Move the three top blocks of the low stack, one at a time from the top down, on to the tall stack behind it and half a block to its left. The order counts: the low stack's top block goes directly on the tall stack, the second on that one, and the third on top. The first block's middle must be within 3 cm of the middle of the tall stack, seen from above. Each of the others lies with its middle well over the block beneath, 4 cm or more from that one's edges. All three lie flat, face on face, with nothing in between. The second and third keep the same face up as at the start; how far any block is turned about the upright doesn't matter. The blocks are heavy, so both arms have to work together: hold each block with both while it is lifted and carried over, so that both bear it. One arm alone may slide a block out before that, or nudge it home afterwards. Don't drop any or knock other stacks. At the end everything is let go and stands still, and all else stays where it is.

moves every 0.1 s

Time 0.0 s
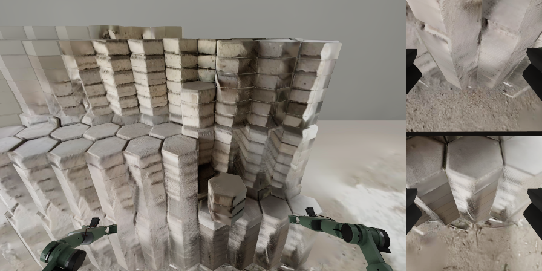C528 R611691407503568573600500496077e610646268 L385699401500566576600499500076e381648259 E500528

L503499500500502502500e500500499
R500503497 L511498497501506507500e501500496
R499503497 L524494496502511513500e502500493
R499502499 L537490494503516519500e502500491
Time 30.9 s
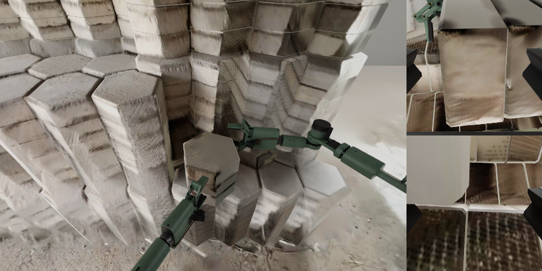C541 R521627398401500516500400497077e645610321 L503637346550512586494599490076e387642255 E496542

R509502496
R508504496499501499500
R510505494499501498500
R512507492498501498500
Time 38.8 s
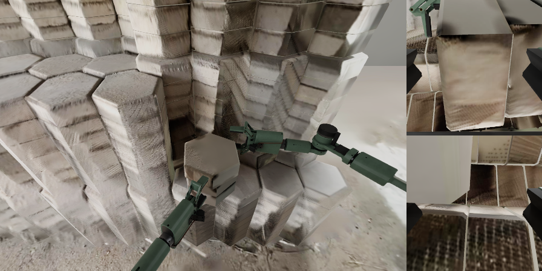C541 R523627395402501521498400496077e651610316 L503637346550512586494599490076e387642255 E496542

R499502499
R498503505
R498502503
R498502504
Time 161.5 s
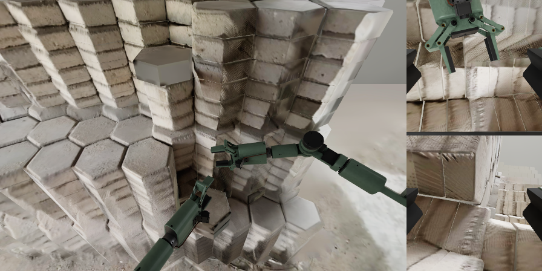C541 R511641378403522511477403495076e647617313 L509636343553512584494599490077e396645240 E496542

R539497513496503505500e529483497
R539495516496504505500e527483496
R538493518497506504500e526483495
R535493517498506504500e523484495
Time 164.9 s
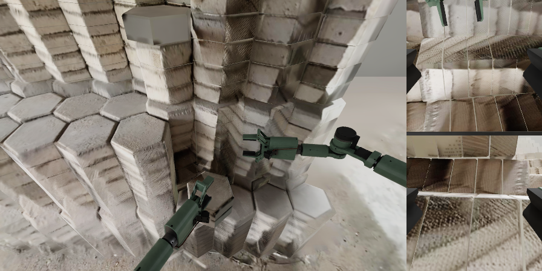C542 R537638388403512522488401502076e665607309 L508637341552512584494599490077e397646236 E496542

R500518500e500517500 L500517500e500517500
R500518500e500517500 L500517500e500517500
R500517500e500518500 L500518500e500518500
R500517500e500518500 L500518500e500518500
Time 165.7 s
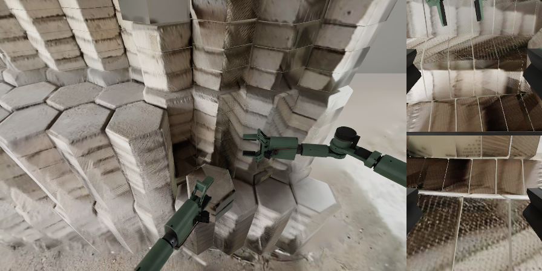C542 R537637391403512522488401502076e664607312 L508637344552512585494599489077e397645239 E496542

R500518500e500517500 L499518500e500518500
R500518500e500517500 L500518500e500517500
R500517500e500517500 L500517500e501517500
R500517500e500518500 L500517500e500518500
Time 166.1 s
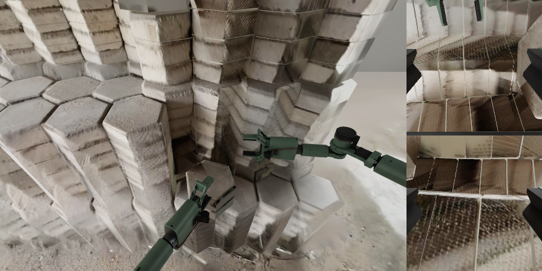C542 R532636387403512522488401502076e659606308 L503636340552512584494599490077e391645235 E496542

R500518500e500518500 L500518500e500518500
R500518500e500518500 L500518500e500517500
R500517500e500517500 L500517500e500517500
R500517500e500517500 L500517500e501517500
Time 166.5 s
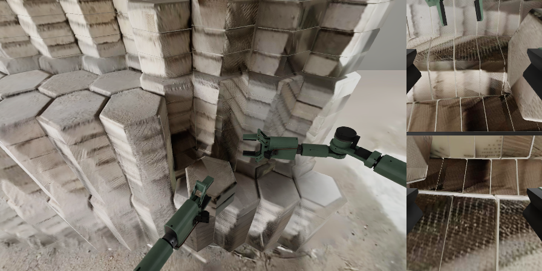C542 R535636386404512524488401502076e661606305 L505636339553512584494599490077e392645236 E496542

R500518500e500518500 L500518501e500518500
R500518500e500518500 L500518500e500518500
R500518500e500518500 L500518500e500518500
R500517500e500517500 L500517500e500517500
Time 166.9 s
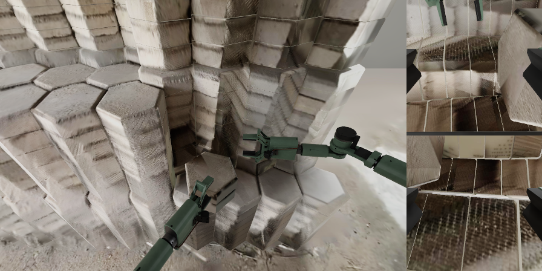C541 R537635390403512522488401502076e664605311 L508635343552512585494599490077e397644237 E496542

R500517500e500517500 L500517500e500517500
R500517500e500518500 L500518500e500518500
R500518500e500518500 L500518500e500518500
R500518501e500517500 L500517500e500517500
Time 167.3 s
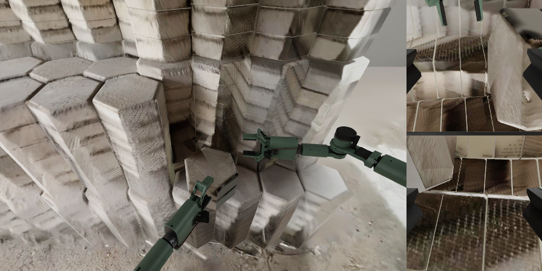C542 R535635389403512523488401502076e662605309 L506635342553512584494599490077e394644237 E496542

R500517500e500517500 L500517500e500517500
R500517500e500518500 L500518500e500518500
R500518500e500518500 L500518500e500518500
R500518500e500517500 L500517500e500517500
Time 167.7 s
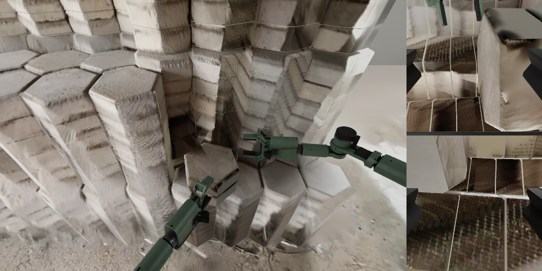C541 R533637389404512524488401502076e658607307 L503637342554512583494599490077e389646240 E496542

R500517500e500517500 L500517500e500517500
R500517500e500517500 L500518500e500518500
R500518500e500518500 L500518500e500518500
R500518500e500518500 L500517500e500518500
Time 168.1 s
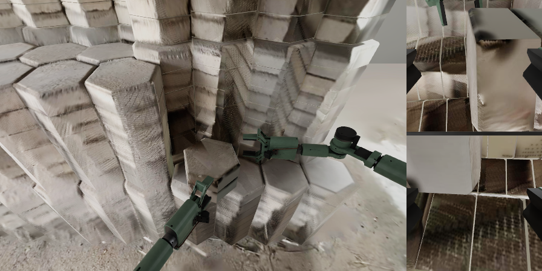C541 R537631391403512522488401502076e664600311 L508630344552512584494599490077e396639239 E496542

R500518500e500517500 L500518500e500517500
R501517500e500517500 L500518500e500517500
R500511500e500512500 L500512500e500512500
R500506500e500506500 L500505500e500506500
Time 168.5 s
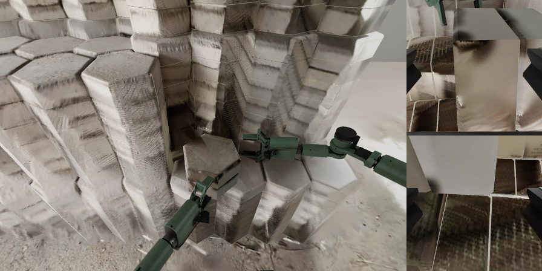C541 R537630387403512523488401502076e664600307 L508630340552512584494599490077e396638235 E496542

R500503500e501503500 L500502500e500504500
R500503500e501503500 L500503500e501505500
R500503500e501504501 L500503500e501506500
R500504500e501504500 L500504500e500504500
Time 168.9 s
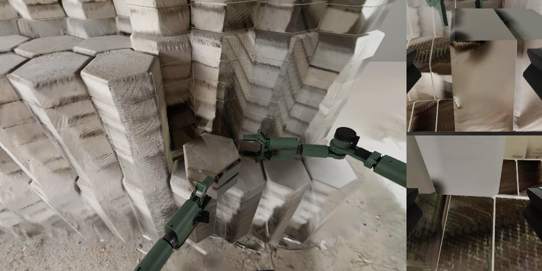C541 R537630387403512523488401502076e664600307 L508629340552512584494599490077e396638235 E496542

R500503500e501503500 L500503500e500504500
R500503500e501504500 L500503500e500505500
R500503500e501504500 L500503500e501506500
R500503500e501503500 L500504500e500504500
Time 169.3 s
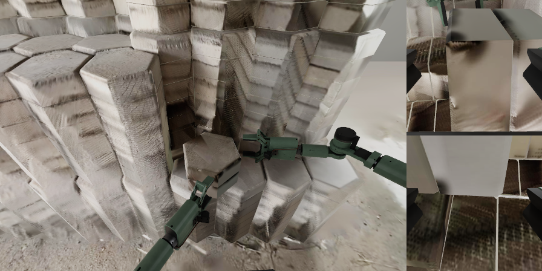C541 R537630387403512523488401502076e664600307 L508629340552512584494599490077e396638235 E496542

R500503500e501503500 L499503500e500503500
R500503500e501503500 L500503500e500504500
R500503500e501504500 L500503500e501505500
R500503500e502504500 L500503500e501506500
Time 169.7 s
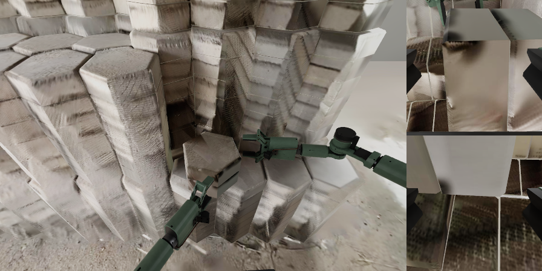C542 R536636388403512522488401502076e663605309 L507635341552512584494599490077e395644236 E496542

R500504500e501504500 L500503500e501505500
Re501502500 Le501503500
Re501501500 Le500503501
Re501501500 Le501503501
Re501501500 Le501503500
Re501501500 Le501503500
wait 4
R497498504500500501500
R493495508500499503500
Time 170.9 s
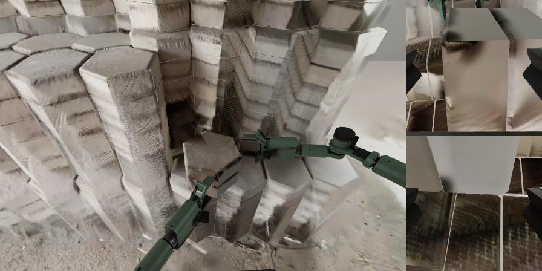C542 R536635389403511522489401502076e662606309 L507635341552512584494599490077e395644236 E496542

R491493509501498503500
R491493509501498503500
R492493508500498503500
R491494508500498503500
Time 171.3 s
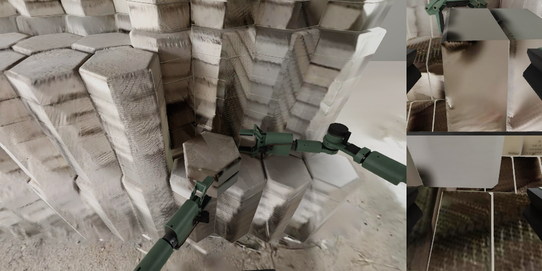C542 R532632393402507520493400501076e656607313 L507635341552512584494599490077e395644236 E496542

R491494509501499503500
R490493508501499503500
R491493508500498503500
R492495507500498503500
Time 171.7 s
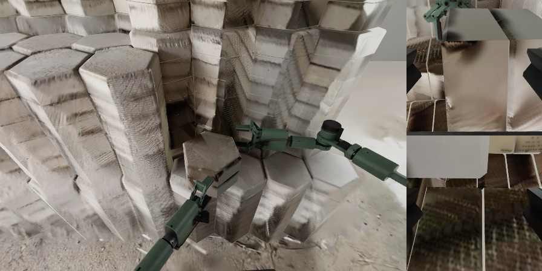C542 R529630397402502518498400500076e651609317 L507635341552512584494599490077e395644236 E496542

R490496505
R488497504
R487498505500500501500
R490499503
